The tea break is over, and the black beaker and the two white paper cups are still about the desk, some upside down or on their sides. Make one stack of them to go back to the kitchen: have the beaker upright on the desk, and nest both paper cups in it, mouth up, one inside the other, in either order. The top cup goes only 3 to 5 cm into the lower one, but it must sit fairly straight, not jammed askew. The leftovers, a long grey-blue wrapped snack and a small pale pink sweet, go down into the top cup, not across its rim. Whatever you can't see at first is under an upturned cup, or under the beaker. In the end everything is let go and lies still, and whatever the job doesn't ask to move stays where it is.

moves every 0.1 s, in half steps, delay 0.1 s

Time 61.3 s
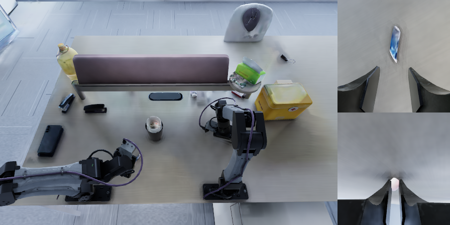C557 R584739362525596490541499591011 L454725328533571562588500453047

hold
R494476481494504503490
R490450465487508506490
R462428470491512511490
R438406485500514516490
R403394512513512521490
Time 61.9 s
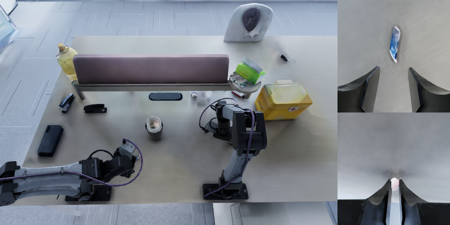C557 R582736358522596484545505589011 L454725328533571562588500453047

R373394519517510524490
R358402511513508527490
R356404505511510527490
R358404505514512529490
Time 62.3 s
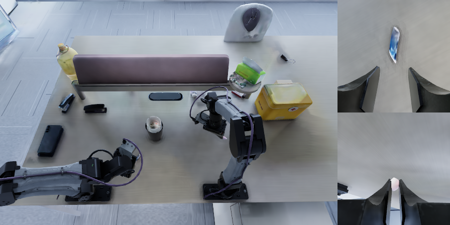C557 R564725364512599493546501589011 L454725328534571562588500453047

R356402507515512528490
R356400507516512530490
R356400507516512530490
R358402507516512530490
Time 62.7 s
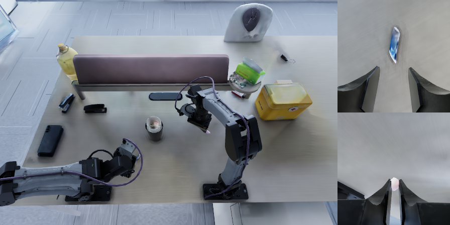C557 R541715368498600501547500588011 L454725328533571562588500453047

R358408505514510529490
R358414505510510529490
R358420505509508527490
R362424507509508527490
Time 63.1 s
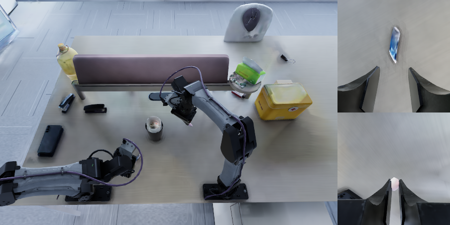C557 R519702371483598512549498587011 L454725328533571562588500453047

R364422506509504527490
R380428506509502525490
R394434505511500523490
R435454498506500515490
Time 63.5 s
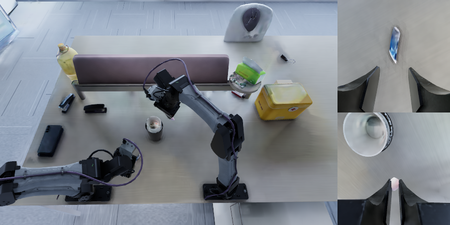C557 R498693374471594518550498587011 L454725328533571562588500453047

R463468494503500510490
R485476494
R487478495
R487476495
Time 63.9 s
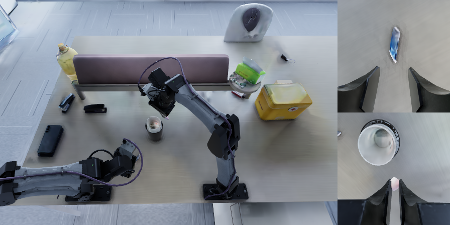C557 R493691374469593519551499586011 L454725328533571562588500453047

R488476497
R490480497
R491488495
R495496495
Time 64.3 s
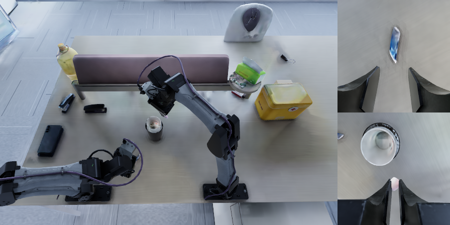C557 R492689374467592520551499586011 L454725328533571562588500453047

R498498498
hold
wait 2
R476510503500502502490
R452520502502504502490
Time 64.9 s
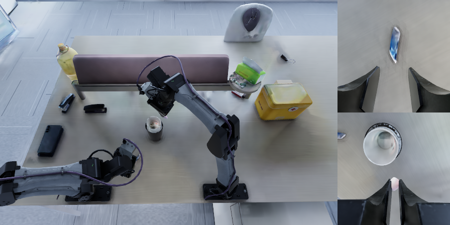C557 R492689373467592520550500586011 L454725328533571562588500453047

R434528502
R426530505504502503490
R438526518511502507490
R447522527513502508490
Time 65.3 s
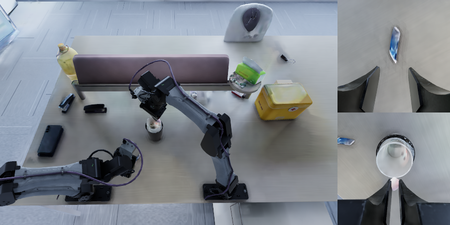C557 R482693371467593516549503587011 L454725328533571562588500453047

R465526526513504508490
R479540525511504505490
R492552517506504499490
R498552514506502499490
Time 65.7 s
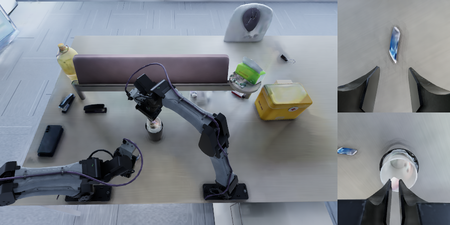C557 R478698371464592517549503587011 L454725328533571562588500453047

R496542517508502501490
R496538517510502501490
R494530517510502503490
R494526517510502503490
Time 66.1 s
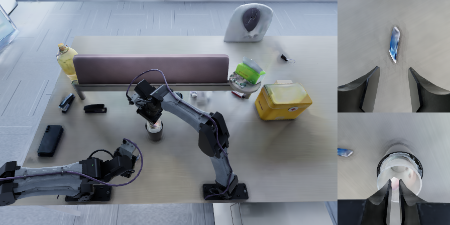C557 R478705371466593516549503587011 L454725328533571562588500453047

R499528512508502501490
R505530507508502499490
R507522507508502499490
R503510510508502501490
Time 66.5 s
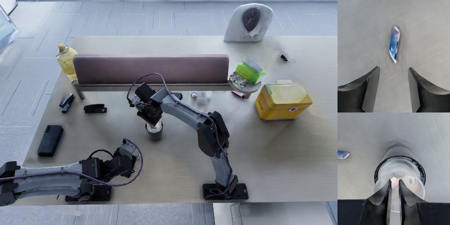C557 R478710371467593515549503587011 L454725328533571562588500453047

R500498514510502503490
R500494514510502503490
R501496512510502503490
R503496510508502501490
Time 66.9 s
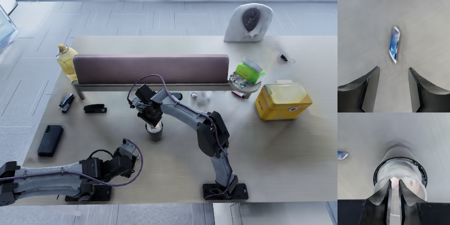C557 R478712371467593515549503587011 L454725328533571562588500453047

R503492510508502501490
R501486510508502503490
R501486506506502503490
R500486502
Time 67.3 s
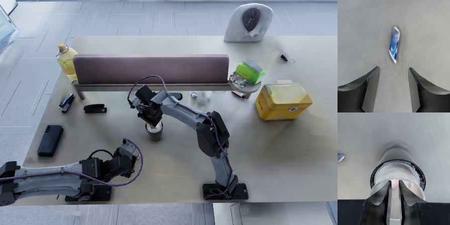C557 R479713372467593517550501587011 L454725328533571562588500453047

R500488502
R500492500
hold
hold
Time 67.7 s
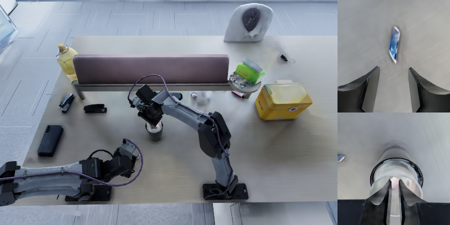C557 R479711372466592519550500587011 L454725328533571562588500453047

hold
R500500500500500500514 L521498506501516494500
R500500500500500500507 L542498513505530487500
R500500500500500500505 L540508527507528487500
L534514534509522489500
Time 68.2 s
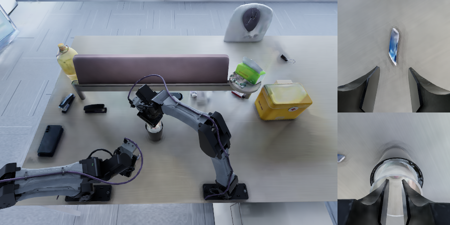C557 R479711372466592519550500587019 L455727329537571560586499449047

R511504489495500495500 L532520532507514491500
R522506479491500489500 L531522526505512493500
R525484477488500487500 L524526517504508498500
R527460475488500487500 L514528512500506500500
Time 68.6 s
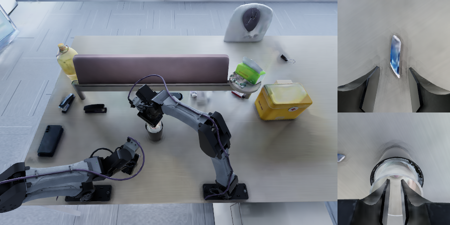C557 R479711372467593518550501586017 L456733333538572558583500445047

R522430479491500489500 L515512510
R518416484493500491500 L515500508503502494500
R504412498498502498500 L510500503
R489418511502504502500 L506500499
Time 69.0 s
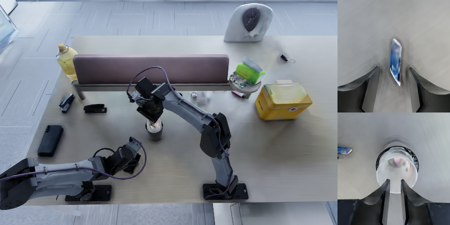C557 R480698372466592520550500586017 L457736335538572558583501444047

R519450510500514500500 L506500499
R551484504495522495500 L506500499
R609516489488534487500 L504500500500502500460
R649500484491542489500 L504500500500502500460
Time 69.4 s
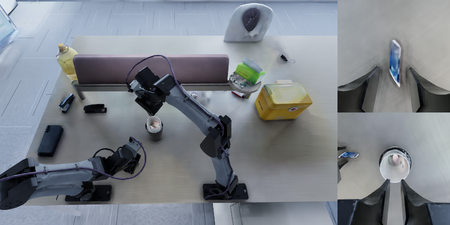C557 R480686373463589525555499584017 L457736335539571558583500444038

R671472485496550497500 L502500498500502500470
R668458490502552502500 L500500498500502500487
R660468491502550502500 L500500500500500500487
R656482489498548500500 L500500500500500500487
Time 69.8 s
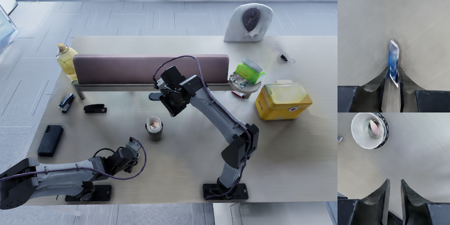C557 R507680370470590533574500567017 L458736335540571558582500443014

R632492494498542498500
R614494496496536498500
R568504494494522497500
R536514494491510495500
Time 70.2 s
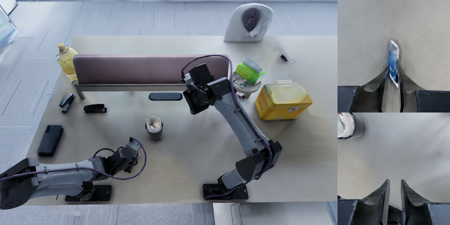C557 R528675370476587543587500549017 L458736335540571558582500443014

R513520490489504495500
R509522491489502495500
R507520491489502495500
R507518491489500495500
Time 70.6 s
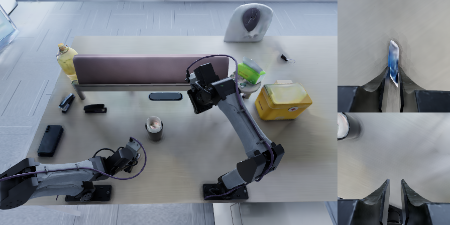C557 R530675370477587543589500546017 L458736335540571558582500443014

R505516493491500495500
R503514496494500497500
R502512500
R500510502
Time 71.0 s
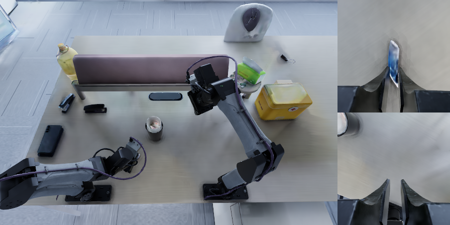C557 R531676369478588541589500546017 L458736335540571558582500443014

R498506504
R498506504
R498504504
R500502502
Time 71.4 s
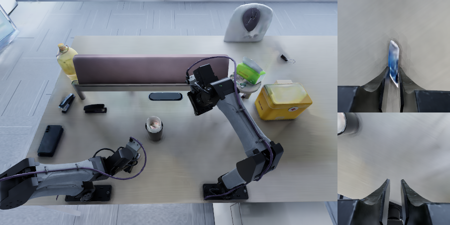C557 R531677369479589540589500546017 L458736335540571558582500443014

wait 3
L480496488493498509490
L461492477486498518490
L467462476479490513490
L484430482476482505490
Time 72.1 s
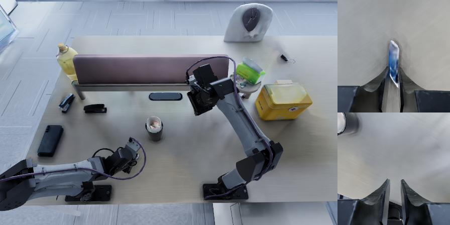C557 R531677369479589540589500546017 L456735334537573557582502443014

L506402499471468493490
L512394513467454490490
L508400515461446491490
L505412509455444493490
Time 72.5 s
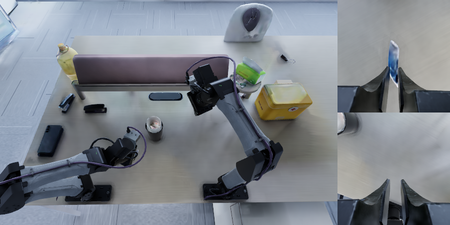C557 R531677369479589540589500546017 L459720336534577554589492456014

L505418507453442492490
L507418507452442490490
L509422507452440490490
L509424507452440490490
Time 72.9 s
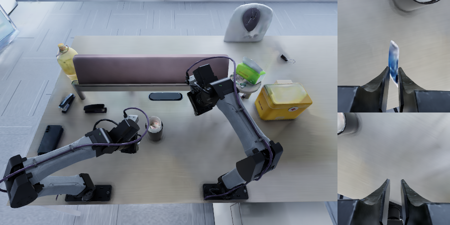C557 R531677369479589540589500546017 L463706341526585547597479484014

L511432505450440490490
L509436505450438488490
L511444505450438488490
L511448505448440488490
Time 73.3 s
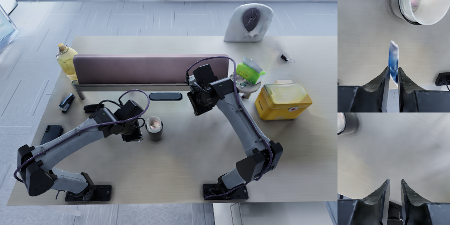C557 R531677369479589540589500546017 L468695347521591537594472517014

L513454507448440488490
L515460508448440488490
L515468506448440488490
L517472506448440488490
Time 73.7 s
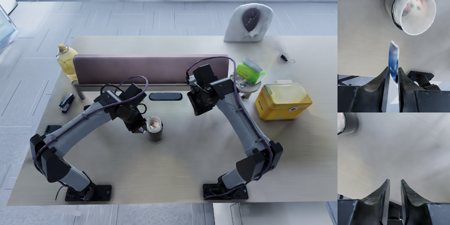C557 R531677369479589540589500546017 L473688354520595525582470548014

L515478508450442488490
L515482510452444488490
L510486513461452491490
L508490513467460494490
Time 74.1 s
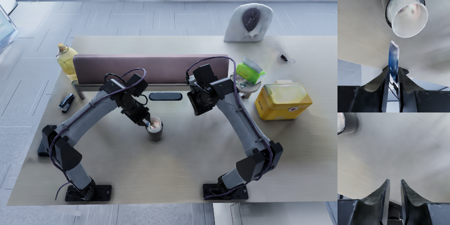C557 R531677369479589540589500546017 L477685359523596513564475573014

L502490502475474497490
L497492492482484500490
L492492485484490502490
L490492485486492502490
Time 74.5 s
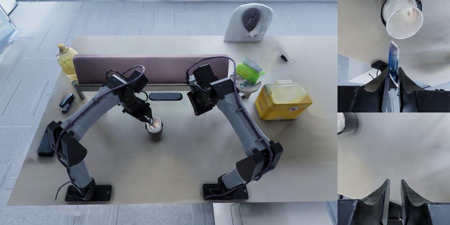C557 R531677369479589540589500546017 L478685362525597509554479581014

L492492485488494501490
L490494487488496503490
L492496487490496503490
L493500489492498503490
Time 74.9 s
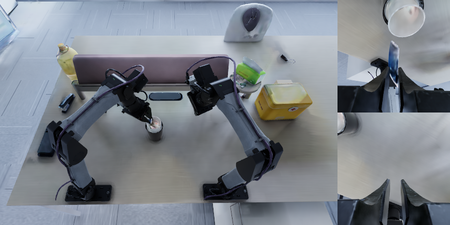C557 R531677369479589540589500546017 L478684361525597507553480583014

L493502491494498503490
L495502495
hold
hold
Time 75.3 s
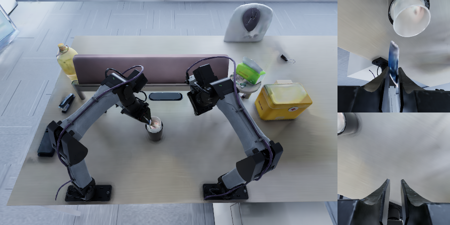C557 R531677369479589540589500546017 L477684360523597504552484584014

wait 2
L507504507490486499490
L511508511479470496490
L515514524473460497490
L516518532471458497490
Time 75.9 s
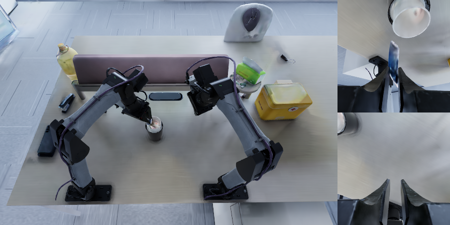C557 R531677369479589540589500546017 L478685361524597501545488588014

L519516538480464498490
L519516538484472498490
L520518536492482497490
L521520538497488494490
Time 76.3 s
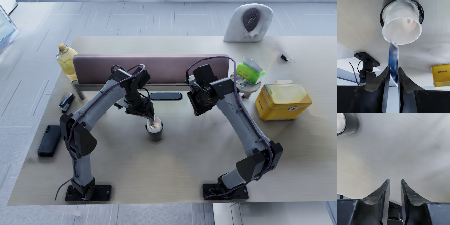C557 R531677369479589540589500546017 L481689368525597496529497596014

L515528526502494496490
L515532520503498496490
L512540515503500496490
L509548509
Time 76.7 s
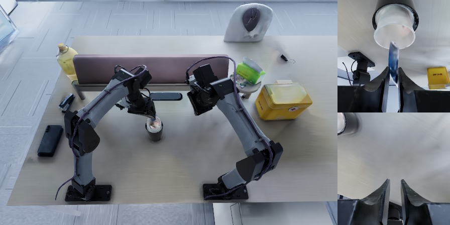C557 R531677369479589540589500546017 L482693371525597494526499597014

L507546509
L507538509505500495490
L507528511507500493490
L509522511509500493490
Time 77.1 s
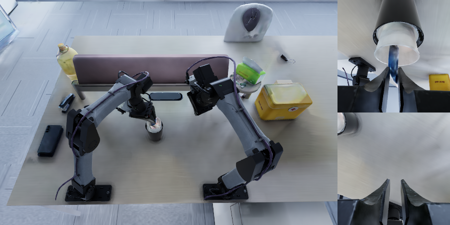C557 R531677369479589540589500546017 L481702370523597491526503597014

L507520511509500493490
L507518511509500493490
L505516505507500495490
L502518500505500495490
